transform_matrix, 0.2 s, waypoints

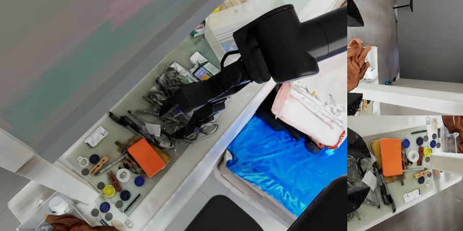R 365 -165 100, 37 49 -79, 91 -34 22, 50. L 271 232 172, 96 -12 -25, -12 -99 1, 105. Camera 180 36 773, 26 -31 -91, -76 -65 0
right matrix: 0.162 0.914 0.372 0.365 0.805 -0.340 0.486 -0.165 0.571 0.221 -0.791 0.100; gripper: 0.050
left matrix: 0.250 -0.124 0.960 0.271 -0.026 -0.992 -0.122 0.232 0.968 0.005 -0.252 0.172; gripper: 0.105

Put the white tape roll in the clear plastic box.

right matrix: 0.259 0.899 0.352 0.371 0.735 -0.420 0.532 -0.100 0.627 0.121 -0.770 0.079; gripper: 0.049
